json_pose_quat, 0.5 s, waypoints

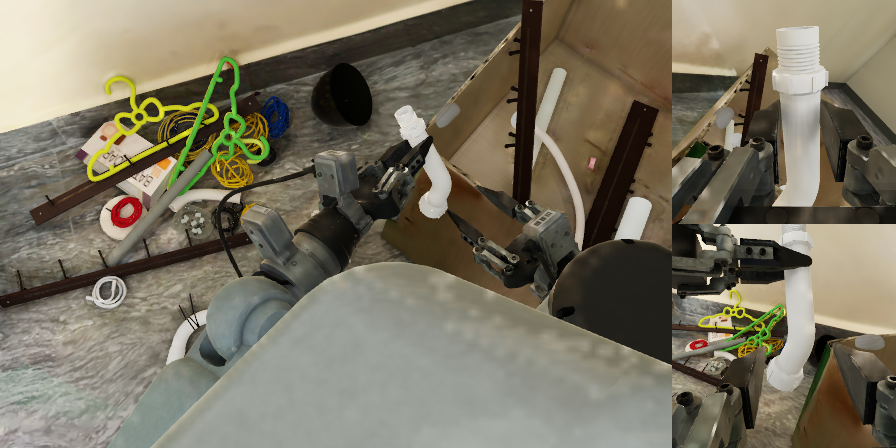R 181 -358 394, 94 -11 -33, -10 -99 5, 46. L 271 -368 418, 8 -99 -11, -75 -13 64, 23. Camera 58 -1 1202, 25 -27 -93, -72 -69 0
{"right": {"position": [0.181, -0.358, 0.394], "rotation": [0.051, 0.814, -0.027, 0.578], "gripper": 0.046}, "left": {"position": [0.271, -0.368, 0.418], "rotation": [0.595, 0.688, -0.286, 0.303], "gripper": 0.023}}

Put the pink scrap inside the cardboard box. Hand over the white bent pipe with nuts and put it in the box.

{"right": {"position": [0.235, -0.368, 0.376], "rotation": [0.052, 0.813, -0.027, 0.579], "gripper": 0.048}, "left": {"rotation": [0.594, 0.688, -0.286, 0.303], "gripper": 0.000}}
